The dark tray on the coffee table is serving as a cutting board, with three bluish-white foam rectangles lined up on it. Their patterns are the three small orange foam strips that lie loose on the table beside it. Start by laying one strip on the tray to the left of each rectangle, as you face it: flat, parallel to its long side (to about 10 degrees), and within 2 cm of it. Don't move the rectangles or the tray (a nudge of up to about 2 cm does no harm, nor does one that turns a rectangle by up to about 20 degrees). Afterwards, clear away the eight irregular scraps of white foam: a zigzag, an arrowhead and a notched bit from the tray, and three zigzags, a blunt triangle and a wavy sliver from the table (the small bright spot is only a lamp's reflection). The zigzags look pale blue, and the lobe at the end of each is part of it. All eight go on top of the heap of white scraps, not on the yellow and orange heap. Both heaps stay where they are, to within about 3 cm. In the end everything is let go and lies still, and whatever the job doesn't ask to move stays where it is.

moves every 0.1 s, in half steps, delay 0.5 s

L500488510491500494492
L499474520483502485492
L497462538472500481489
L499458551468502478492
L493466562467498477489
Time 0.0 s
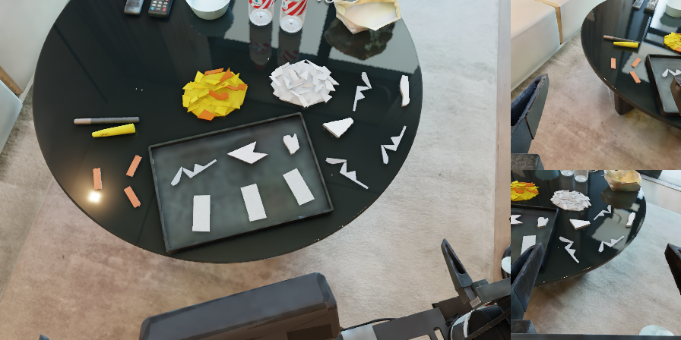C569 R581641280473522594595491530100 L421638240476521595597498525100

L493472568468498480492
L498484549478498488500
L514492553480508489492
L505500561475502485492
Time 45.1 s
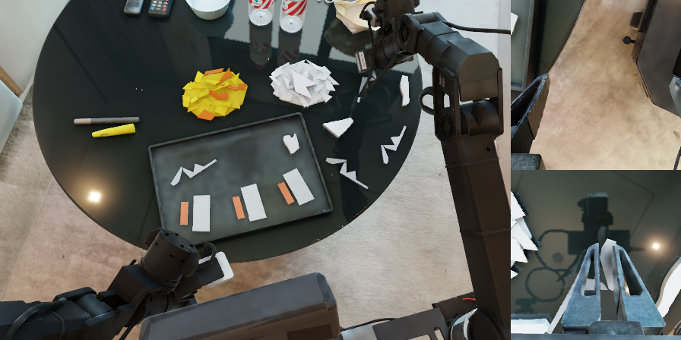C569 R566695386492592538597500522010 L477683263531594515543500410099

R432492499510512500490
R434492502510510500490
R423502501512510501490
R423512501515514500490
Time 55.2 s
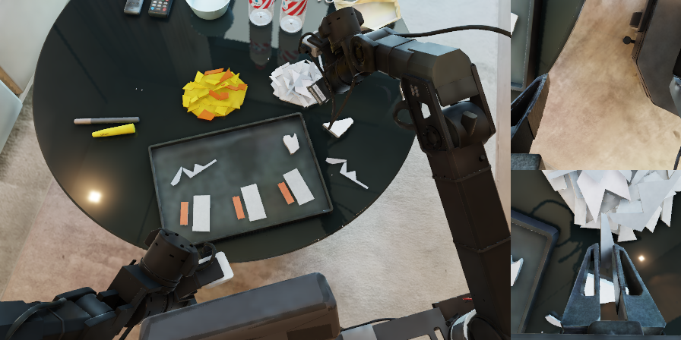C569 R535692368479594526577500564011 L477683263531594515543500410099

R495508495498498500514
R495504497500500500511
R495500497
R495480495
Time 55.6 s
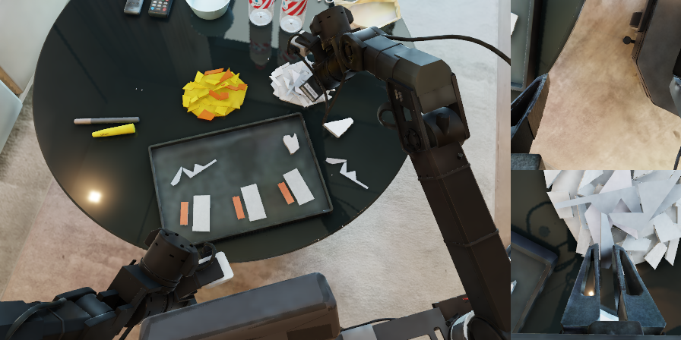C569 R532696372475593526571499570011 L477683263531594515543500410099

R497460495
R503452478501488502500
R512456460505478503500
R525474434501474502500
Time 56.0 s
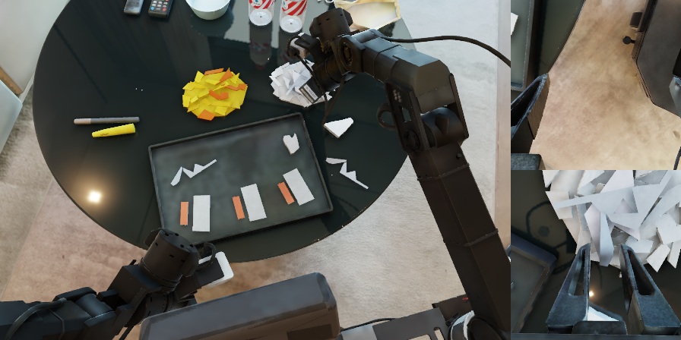C569 R532697372475593526571499571023 L477683263531594515543500410099

R532490423500474502500
R528496439500482502500
R528500439499480504506
R527502435501474504506
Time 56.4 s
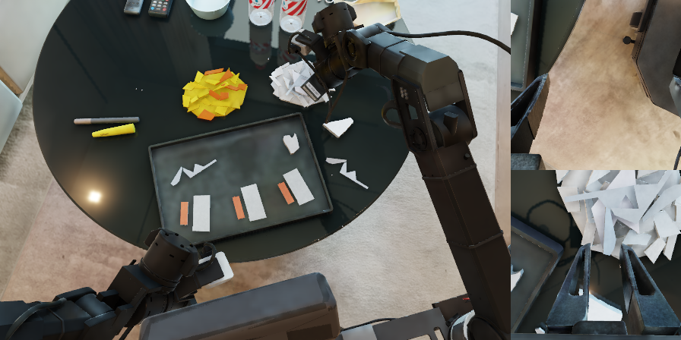C569 R532690368472593525564499577023 L477683263531594515543500410099

R527504443500482502500
R527506441500480502500
R526508436501476504500
R527508443499482504500
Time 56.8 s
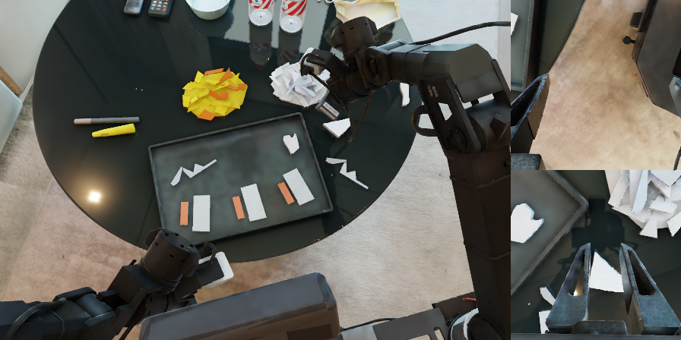C569 R536688357467592521552499585025 L477683263531594515543500410099

R522512452500482502500
R516512461500482502500
R516512463498486501500
R512508470500488502500
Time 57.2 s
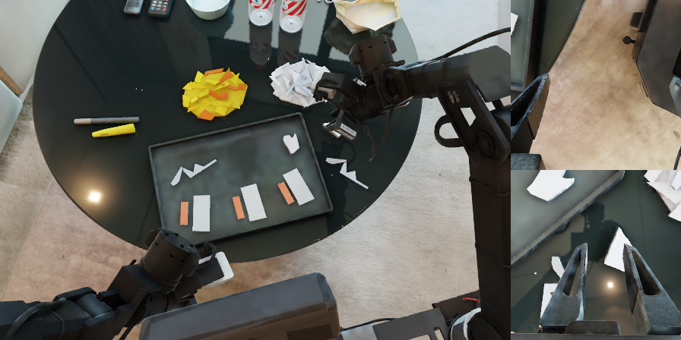C569 R541689346461591516536499593029 L477683263531594515543500410099

R509504480500492502500
R506506483500492502500
R506508485500492502500
R506510483500492502500
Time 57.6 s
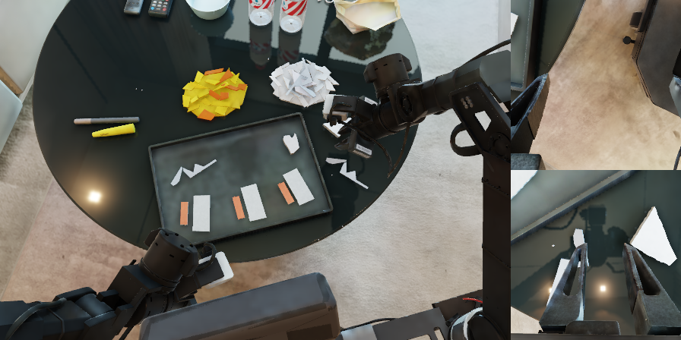C569 R545691337458590511523499597029 L477683263531594515543500410099

R506510485500492502500
R506510483498492501500
R505508487498494500500
R504508491
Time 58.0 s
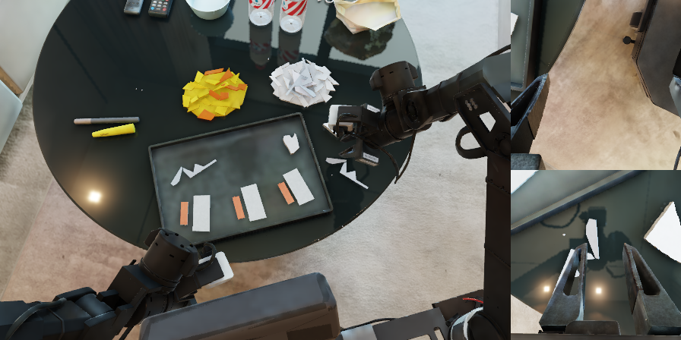C569 R546692334456589508516499599029 L477683263531594515543500410099

R502506492
R501504494
R501504494
R501504496
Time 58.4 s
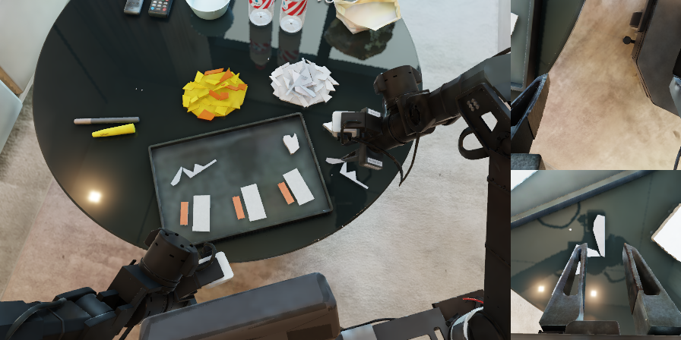C569 R547693332454589506510498599029 L477683263531594515543500410099

R501504496
hold
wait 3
R487522501500498500500
R477542502
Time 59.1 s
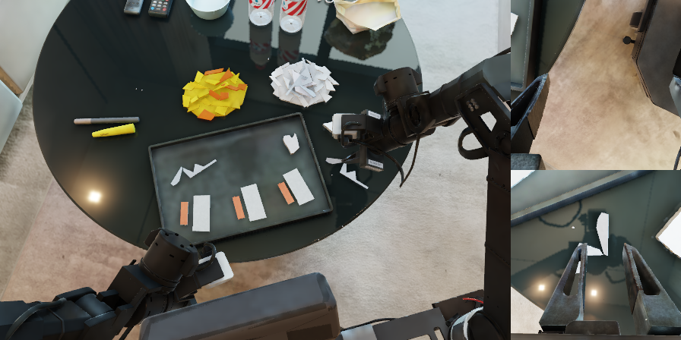C569 R547694331454589505510499600029 L477683263531594515543500410099

R475548502
R479540503
R484530504
R486524505
R491516504502498500471
R495510505502498500471
R498510500500498500484
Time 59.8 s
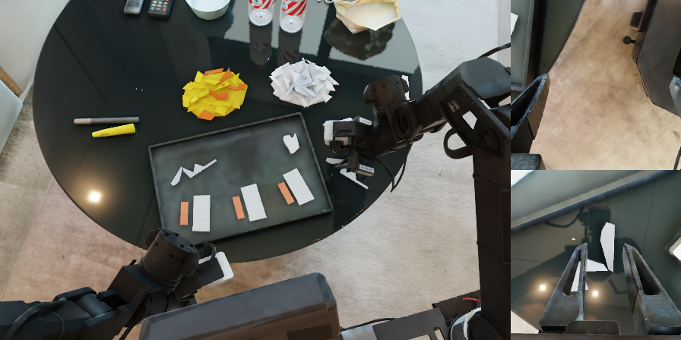C569 R544702331454589504509500600029 L477683263531594515543500410099

R499510498498500500490
R499510498498500500490
R499510498498500500490
R499486496
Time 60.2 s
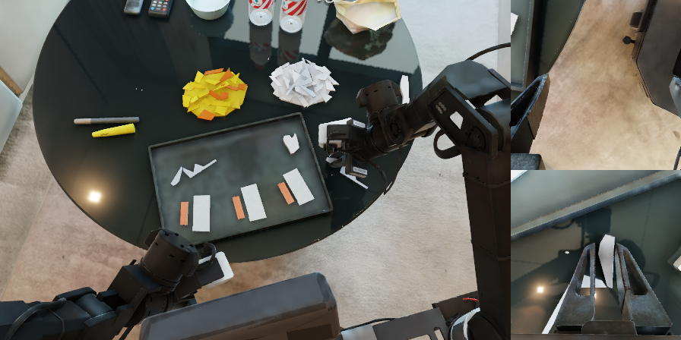C569 R543705332454589505509499600013 L477683263531594515543500410099

R499460496
R498442500
R495432511
R495454513506498501490
R496476509
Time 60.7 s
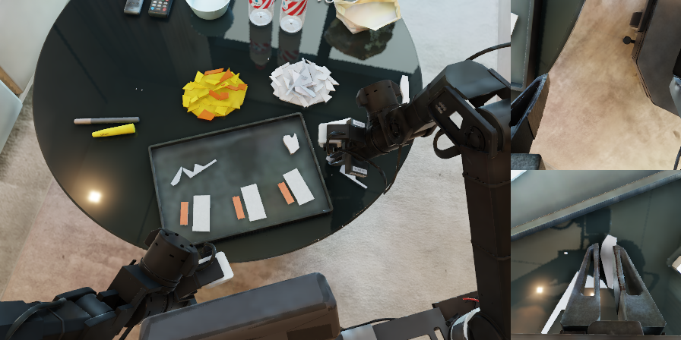C569 R543705332454589505509499600011 L477683263531594515543500410099

R497490505
R497492505
R497492505
R497492505
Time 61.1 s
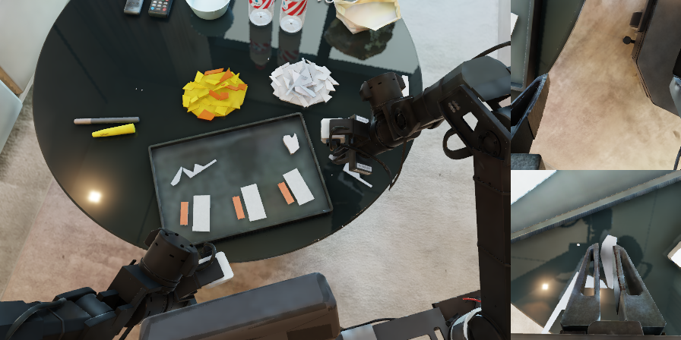C569 R543696331454589503509501600011 L477683263531594515543500410099

R497494503
R499496504
R500496502
hold
hold
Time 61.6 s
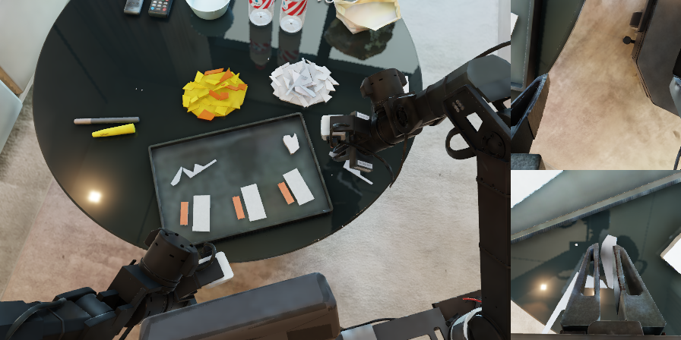C569 R543696331454589503508501600011 L477683263531594515543500410099

hold
hold
R499494512500512502490
R496488526500522502490
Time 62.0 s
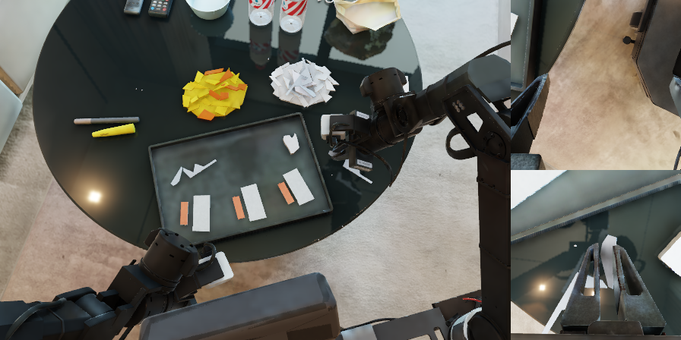C569 R542695331454589504508500600011 L477683263531594515543500410099

R493480544501530502490
R488476557503534505490
R485474568505534505490
R486478571505534505490
R486482573505534505490
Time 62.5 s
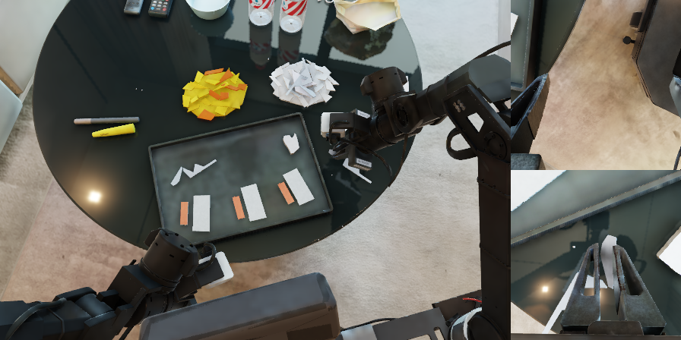C569 R542694333454589506516501599011 L477683263531594515543500410099

R485490568503534503490
R484494570503534503490
R484494570503534503490
R486498571503534503490
